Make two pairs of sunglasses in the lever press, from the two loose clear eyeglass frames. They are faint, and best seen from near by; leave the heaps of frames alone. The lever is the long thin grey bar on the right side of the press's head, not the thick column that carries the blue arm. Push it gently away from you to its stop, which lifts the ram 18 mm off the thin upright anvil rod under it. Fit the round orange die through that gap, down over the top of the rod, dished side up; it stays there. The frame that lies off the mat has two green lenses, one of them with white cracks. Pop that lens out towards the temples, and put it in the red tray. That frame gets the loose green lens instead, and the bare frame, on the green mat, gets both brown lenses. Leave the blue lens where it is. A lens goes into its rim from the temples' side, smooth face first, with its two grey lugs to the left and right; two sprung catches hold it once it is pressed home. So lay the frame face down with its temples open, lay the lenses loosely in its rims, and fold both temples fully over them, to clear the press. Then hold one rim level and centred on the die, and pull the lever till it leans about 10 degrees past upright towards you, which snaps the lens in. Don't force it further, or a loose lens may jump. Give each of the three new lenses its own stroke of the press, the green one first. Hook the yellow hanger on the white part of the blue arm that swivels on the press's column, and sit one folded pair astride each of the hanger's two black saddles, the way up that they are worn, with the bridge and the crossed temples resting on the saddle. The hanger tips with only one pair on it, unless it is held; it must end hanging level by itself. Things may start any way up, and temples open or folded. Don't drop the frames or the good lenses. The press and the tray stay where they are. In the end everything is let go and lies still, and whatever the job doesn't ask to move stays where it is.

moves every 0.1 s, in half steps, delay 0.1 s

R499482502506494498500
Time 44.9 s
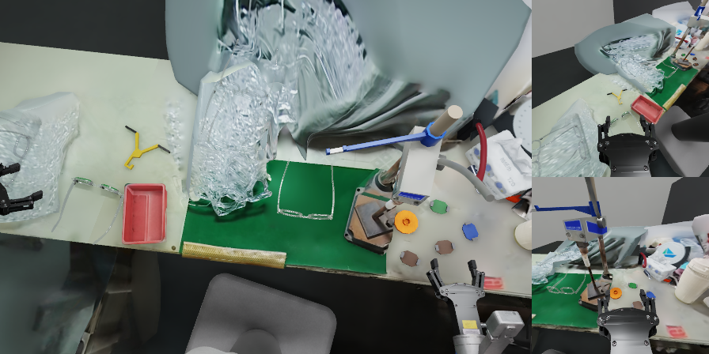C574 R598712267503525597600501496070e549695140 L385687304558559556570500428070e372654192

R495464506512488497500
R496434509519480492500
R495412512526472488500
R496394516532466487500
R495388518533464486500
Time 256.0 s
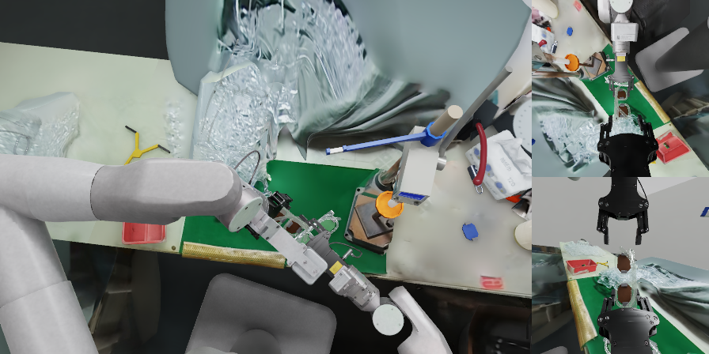C574 R516719287430502571568475568046e603684181 L505691286527596506433523430059e409634283

R512492497507500494490 L477482513504508501484
R523484493513502486490 L465498523504516501484
R547472488524506474490 L440510536506522505490e444486466
R562462484532506468490 L422518546506530507500e435488456
R571456479535508463490 L410526555506532505500
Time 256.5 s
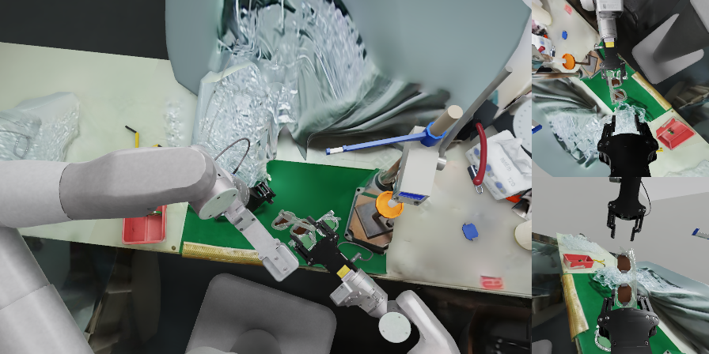C574 R521714285431501572565457562046e606679178 L496689291526596506422525443044e400630278

R575454478536508460490 L407536554506532505500
R575454478536508460490 L405548553505530503500
R577456478538508458490 L404560549503530503500
R577456478538508458490 L402570549503530503500
R577456478536508458490 L404574549501530504500
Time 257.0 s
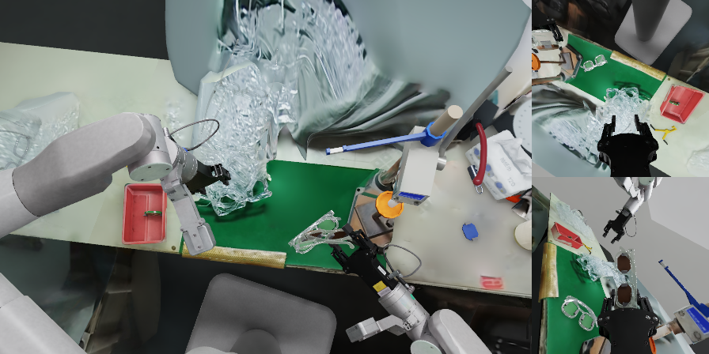C574 R539702280436498577545418535046e614662170 L472699305525597504407525473044e386635267

R575456478536510458490 L405580545501528504500
R575456478538508458490e508420479 L407582544501528504500
R569458480534508461490 L408586541500528506500
R567464480531508464490 L408586543498528507500
R547474484521504473490 L410584543496528507500
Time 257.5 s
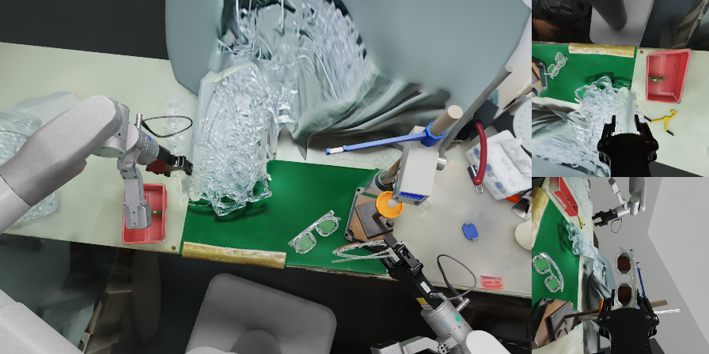C574 R557689274441492580514401500046e617643165 L449719317522598501403522503044e381641262

R535484492515504481490 L411582545496526509500
R518492497507502490490 L427566536496522509500
R508500500 L440552530495520510500
L455538526494518508500
L461530522495514510500
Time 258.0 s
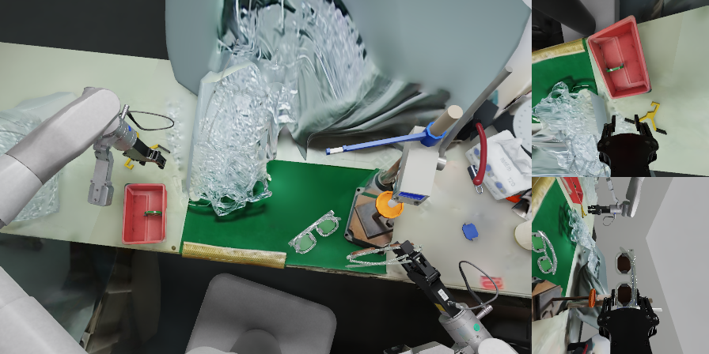C574 R563686272441491580502400491046e617636165 L430736327514599494405516526044e386644267

L458516529497514511500
L462514528497514511500
L458512529496516514500
L460510528494518514500
L459504531492518515500
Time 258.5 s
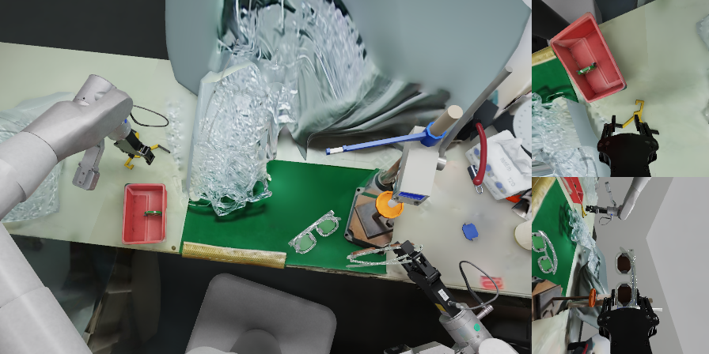C574 R563686272441491580502400491046e617636165 L420741334504599488408508539044e396639277

L463500530492516515500
L466498527492514517500
L471496523492514515500
L483498513496508509500
L491502505e500510500
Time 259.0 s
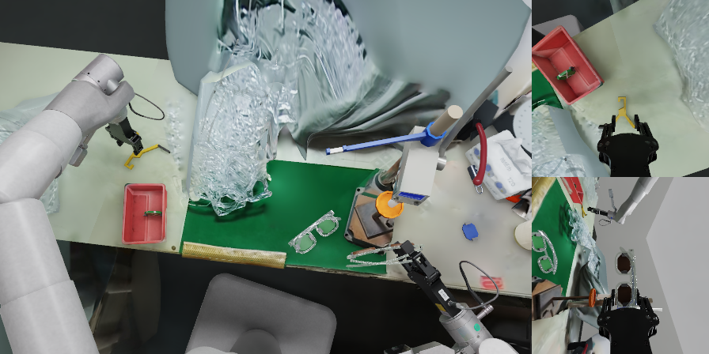C574 R563686272441491580502400491046e617636165 L412739340491598482414501551044e410638284

L498504499e491510496
L505504496
hold
hold
hold
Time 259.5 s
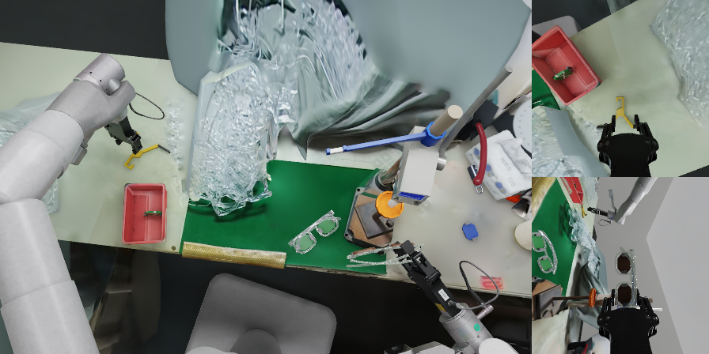C574 R563686272441491580502400491046e617636165 L412740341489598482414500551044e410640285

hold
L506516500
L515532500500504500500
L521542500
L521544500499504498500
L512538499
L503530497
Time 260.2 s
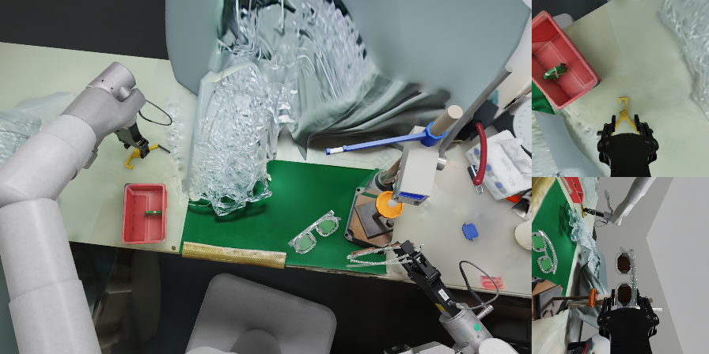C574 R563686272441491580502400491046e617636165 L415748340489598482415500553044e413645286

L502522499
L502518501e499522498
L503508503e498516499
L506506498
L503506495
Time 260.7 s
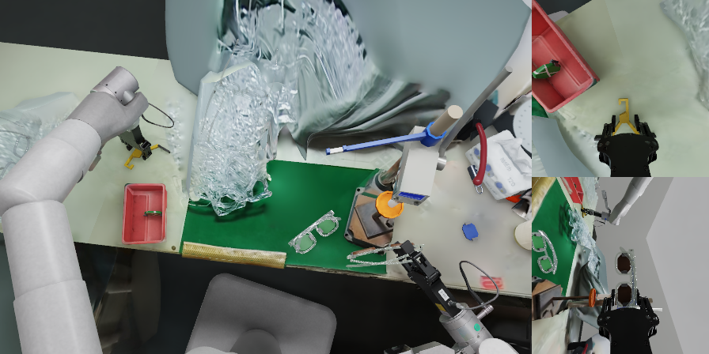C574 R563686272441491580502400491046e617636165 L415751341489598483415500553044e413649286

L503506495
L503506495
L503506495
L503506495
L503506495
L503506495
L503506495
L503506495
L503506495
L503506495
L503506495
L503506495
L500504494
L499500490
L499500490
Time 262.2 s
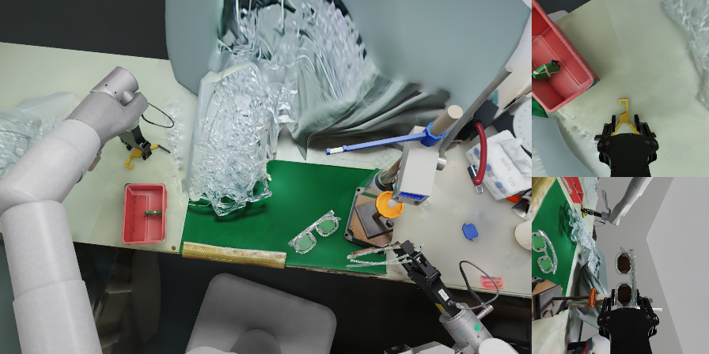C574 R563686272441491580502400491046e617636165 L415751341489598483415500553044e413648285

L500500494
L501502498500500500467
L501502498500500500467
L503500497499500498479
L502500499500500500491
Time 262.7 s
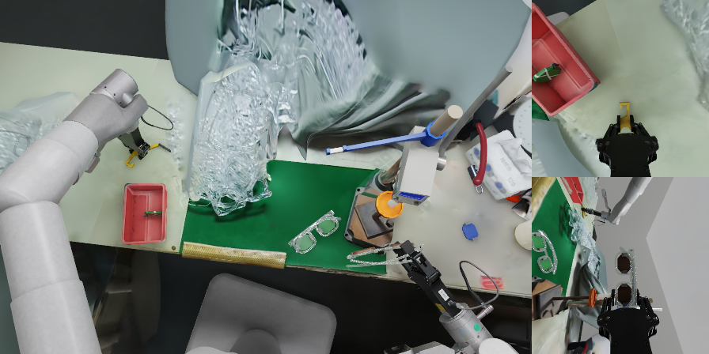C574 R563686272441491580502400491046e617636165 L414752340489598482416500554021e411648285

L500500500500500500491
L502500499500500500491
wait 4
L500482500
L500462500
L506452500500494492490
L513454496500490485490
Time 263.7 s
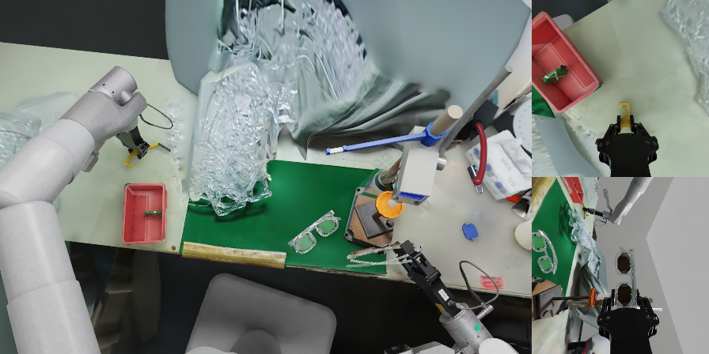C574 R563686272441491580502400491046e617636165 L415747339490598482415502553021e409645284

L527458486499480475490
L544458479496472466490
L548454478495468460490
L547452474494466458490
L547452470493466456490
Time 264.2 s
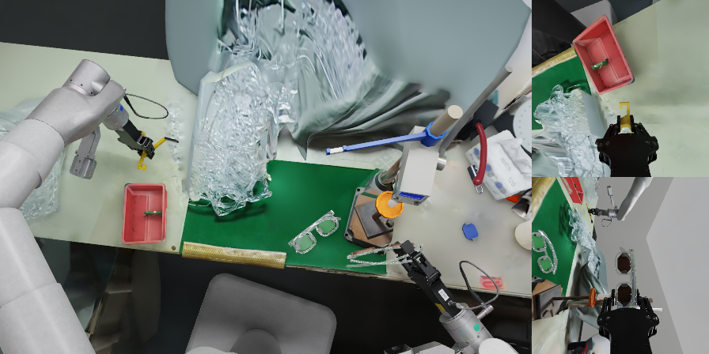C574 R563686272441491580502400491046e617636165 L427736334524595479410530532021e400639279

L549452469491468455490
L555452467488470453490
L556454465489470455490
L560452462487472454490
L564448463486472452490
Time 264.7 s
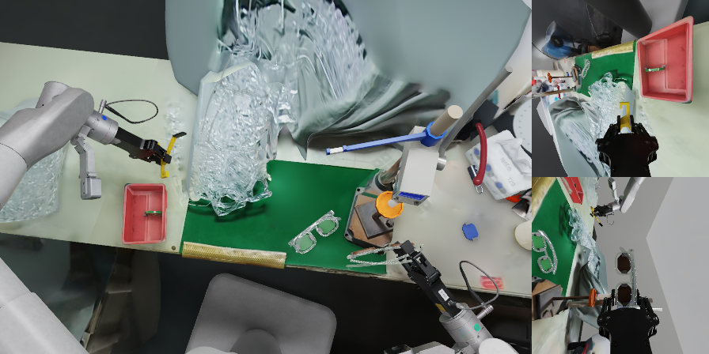C574 R563686272441491580502400491046e617636165 L443723325567572484427568501021e388638269

L570448463484474453490
L571450458482478451490e465526458
L576452455480480452490e473530464
L580452452475480451490
L589450449470484455490
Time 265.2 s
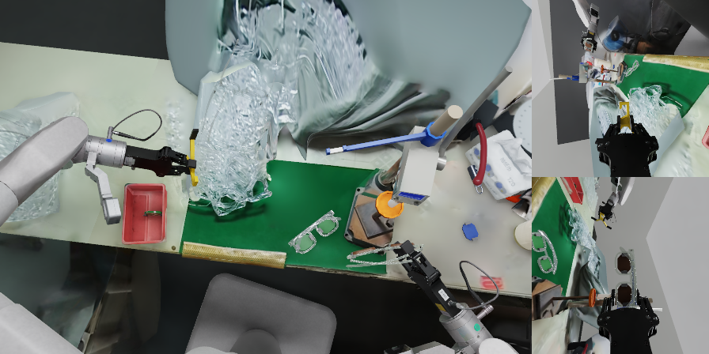C574 R563686272441491580502400491046e617636165 L463708316595532494467591475021e380643260

L593450448468488455490
L599452446463492459490
L603452447457496460490e516526520
L606452450453500468490e522528527
L608454456450502471490
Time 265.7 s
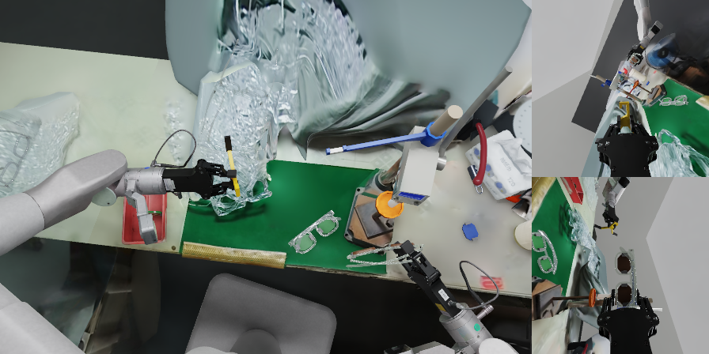C574 R563686272441491580502400491046e617636165 L488693305600492502507582443021e382647262

L606456463450504477490
L603462468445506483490
L594462479449506488490e538512537
L589464484452508493490e536514529
L576466497456504492490
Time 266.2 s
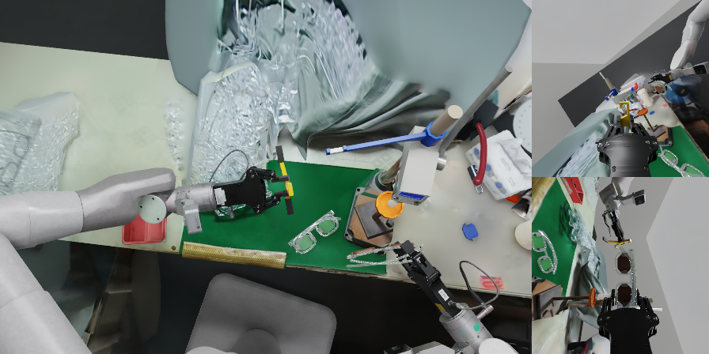C574 R563686272441491580502400491046e617636165 L514681300597477509518542411021e391649272

L570468498460504493490
L564472504463506496490
L559470508467504495490
L545474510476502495490e525510514
L536480508482504495490e517514510
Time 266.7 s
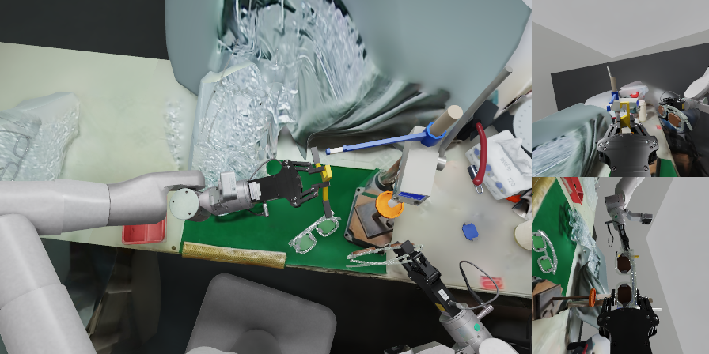C574 R563686272441491580502400491046e617636165 L530674302596476516518507402021e400650279

L519492507489502497490
L506500500
hold
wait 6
L505504511499496502490
L508508521497494505490
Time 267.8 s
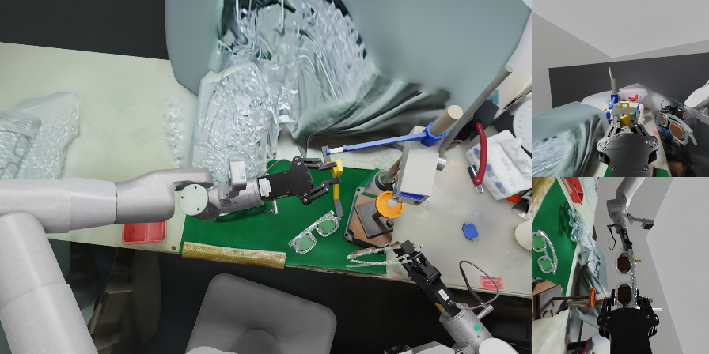C574 R563686272441491580502400491046e617636165 L533673303596476517517500401021e402651280

L506504521
L502500522500496500490
L500498523
L498498521
L495496520
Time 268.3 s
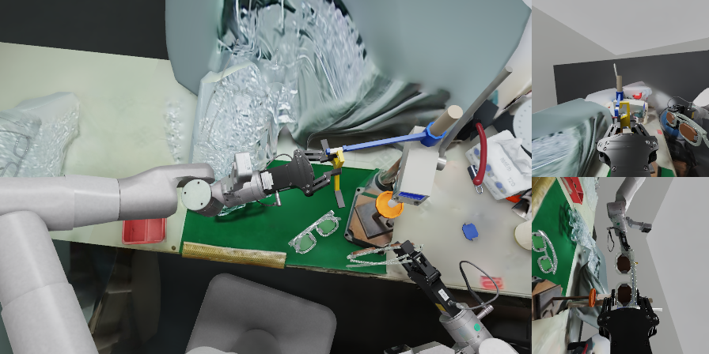C574 R563686272441491580502400491046e617636165 L534674308595478520520499402021e404651281

L495496520
L497496518
L497494518
L498494509
L499494504e495508497
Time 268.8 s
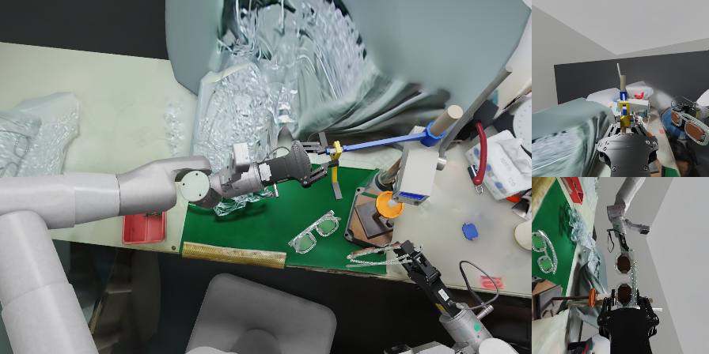C574 R563686272441491580502400491046e617636165 L533675312595478520520499402021e404652281

L501502502e497510497
L501512502
L500516500
L499514498
L500510500
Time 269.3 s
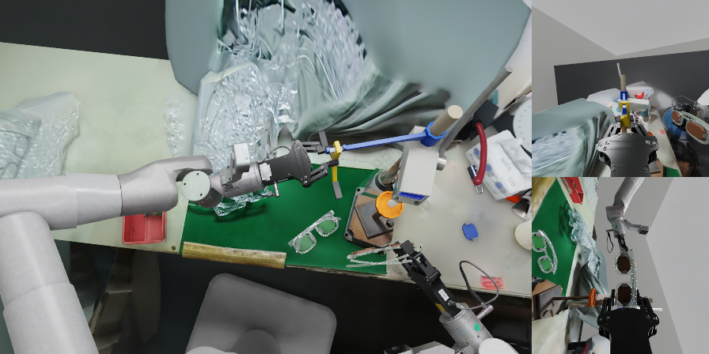C574 R563686272441491580502400491046e617636165 L533676313595477520520499402021e404653281

L500506500
hold
hold
hold
L500500500500500500517
L500500500500500500517
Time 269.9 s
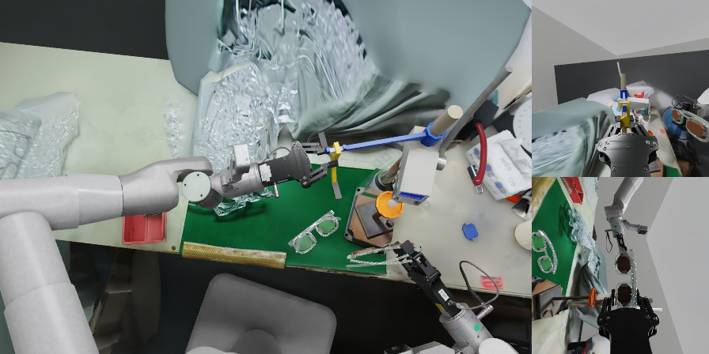C574 R563686272441491580502400491046e617636165 L533677313595478520520499402023e404654281

L500500500500500500513
hold
hold
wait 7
L487504498
L474506495
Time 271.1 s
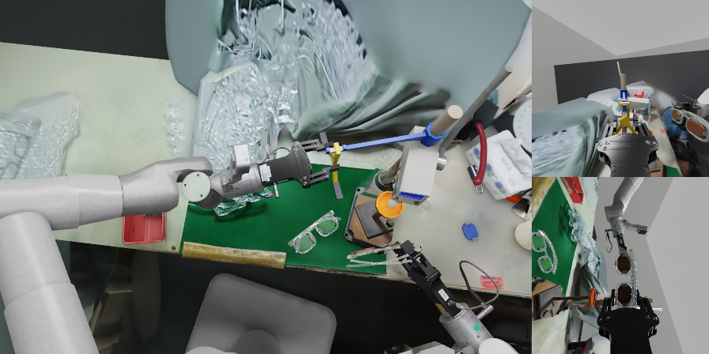C574 R563686272441491580502400491046e617636165 L533677313595477520520499402037e403654280

L449508490
L433510486
L430512487
L433512486
L453522482497496505524e455506461
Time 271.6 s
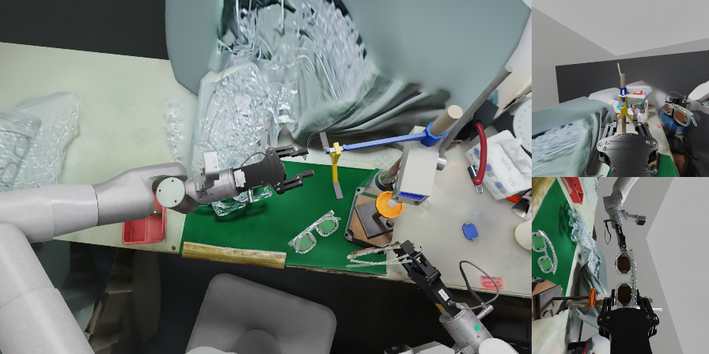C574 R563686272441491580502400491046e617636165 L519679310595477520520499402037e394653274

L472534481495494510524e466510468
L490556467490490517515
L500578456490486524500
L505598440487484527500
L506610436484482530500
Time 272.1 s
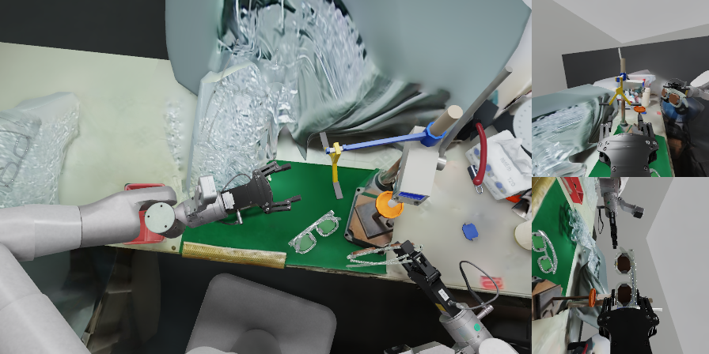C574 R563686272441491580502400491046e617636165 L515693303595493530530498405060e388655269

L508612429484484532500e505546490
L508612427484484532500e512558492
L507610431484480530500
L510610428484482530500
L512602428485486527500
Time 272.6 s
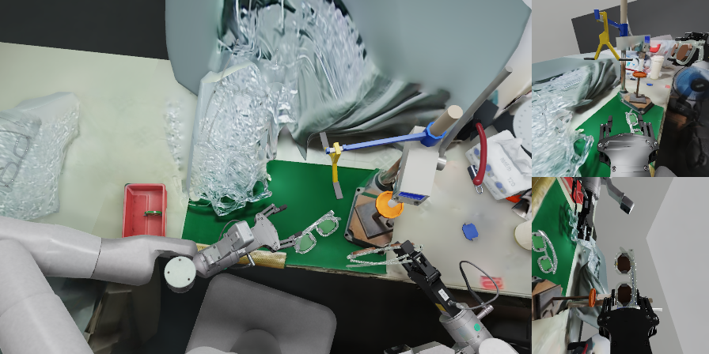C574 R563686272441491580502400491046e617636165 L516722288585525547549499413060e392666268

L511596432486488525500e541576490
L509570452489490518500e528562483
L504546470493492510500
L502522487497496505500
L502508493
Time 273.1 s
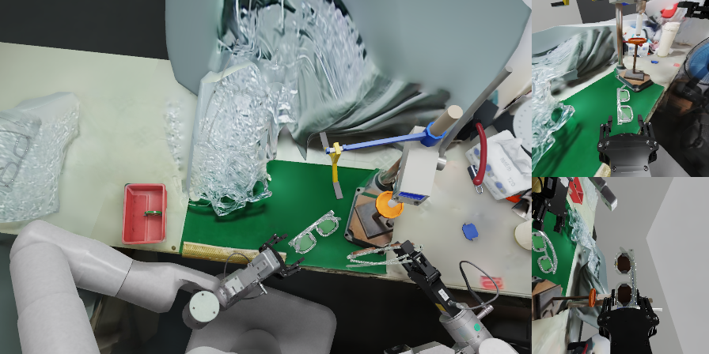C574 R563686272441491580502400491046e617636165 L517740276574542552557500418060e401679268

hold
hold
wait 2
L509516510501498502500
L520530517499496502500
L524534518
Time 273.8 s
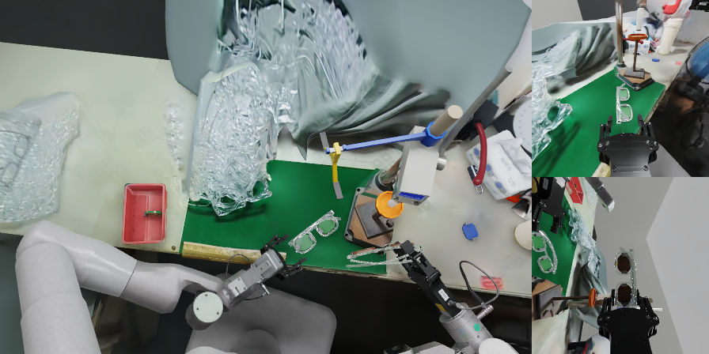C574 R563686272441491580502400491046e617636165 L518743277573544553558501419060e403681268

L526532517500498500500
L518524513
L515516508
L508508506
L503502503e498508492
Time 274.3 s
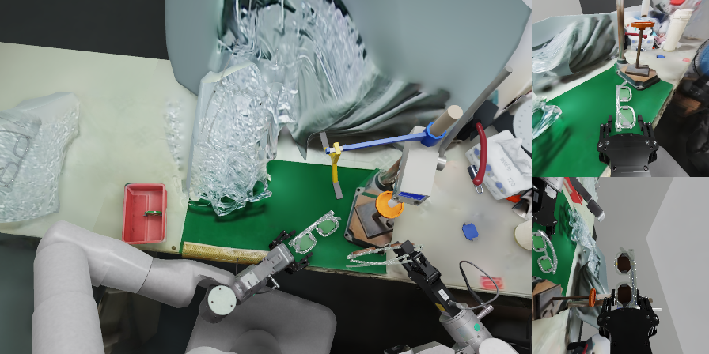C574 R563686272441491580502400491046e617636165 L523749281572544554560501420060e409685269

Le495506491
hold
hold
hold
L498502501500500500460
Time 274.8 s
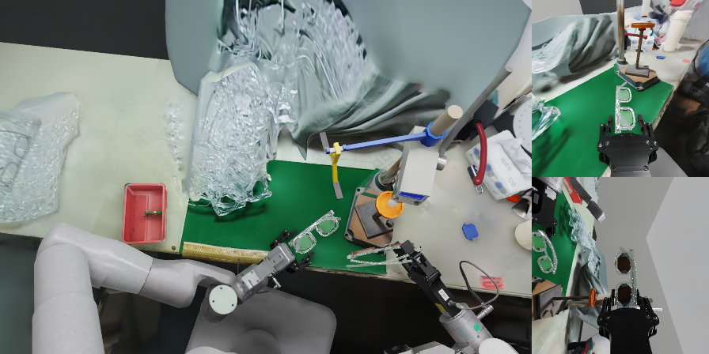C574 R563686272441491580502400491046e617636165 L524749281572544554560500420060e408686268

L498500501500500500460
L499502498500500500460
L499502498500500500460
L499502498500500500460
L499500498500500500460
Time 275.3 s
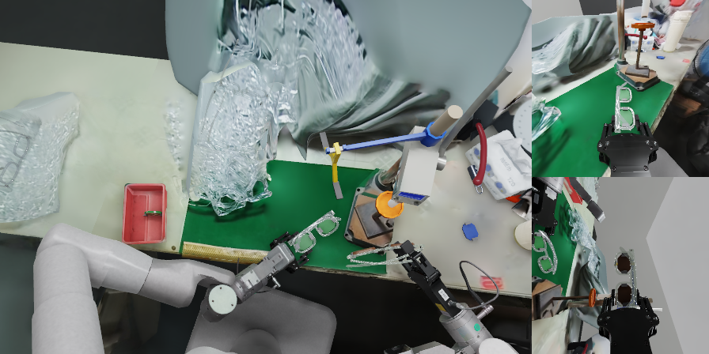C574 R563686272441491580502400491046e617636165 L524749281572543554559501420046e408686268

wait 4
R487492512 L500484500
R474484524500496500490 L500470500
R451458548502494501490 L503458503
R440442567504494501490 L504454507
R435444577505494503490 L490458517505500496490
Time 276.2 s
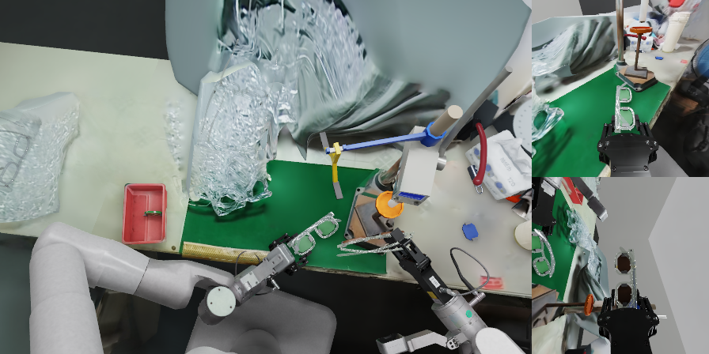C574 R557683279439494579501400493046e617642166 L523745279572545553559500419046e406684268

R437456585505496503490 L475462528509500495490
R446480585506498505490 L449448548519500492490e436462479
R456498584506498505490 L431434558524502489490e415448466
R469510565 L420424569527500492490
R478508546 L422414575532502495490
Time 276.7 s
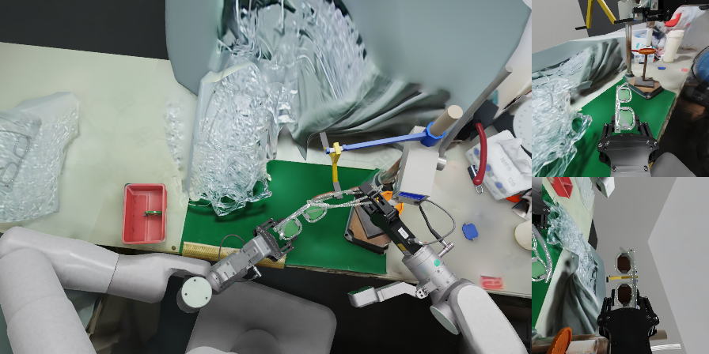C574 R544680299438493578502400492046e614666175 L512733289575533557558508419046e393675264

R488504524e484534517 L436396579541502498490
R494498508e491518505 L444390579547500503490
L465382573552502508490e461454468
L478380573556502515490e471466471
L497388561555502517490
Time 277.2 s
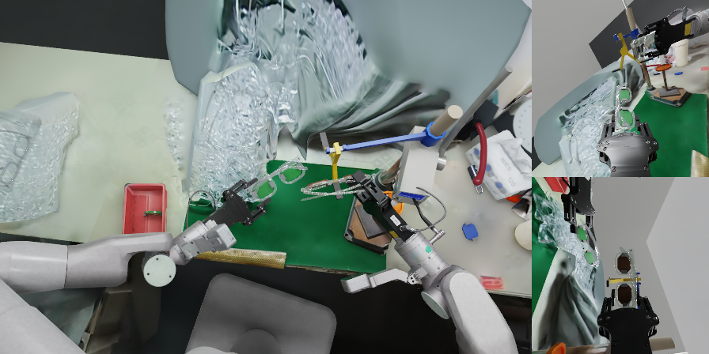C574 R542681304437492578503400491046e611673179 L498707306576512564554542427046e380660257

L509396554556502519490
L526404547557504523490
L533412542555502526490
L544426535553502526490
L549436532552504527490
